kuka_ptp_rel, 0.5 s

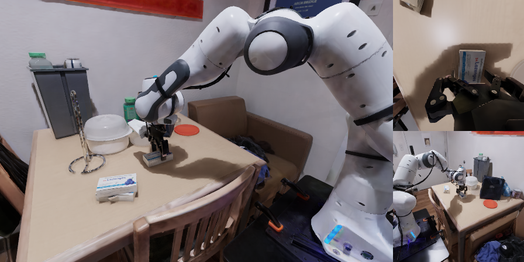R joints 37 47 -21 -92 19 133 101, 647 223 22, -2 -2 -100, 100 -5 -2, 88. Camera 12 573 481, 68 -61 -42, -65 -76 6

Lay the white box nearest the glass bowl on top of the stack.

PTP_REL {A1 0.38, A2 0.22, A3 -0.40, A4 0.12, A5 0.28, A6 -0.11, A7 -0.30}
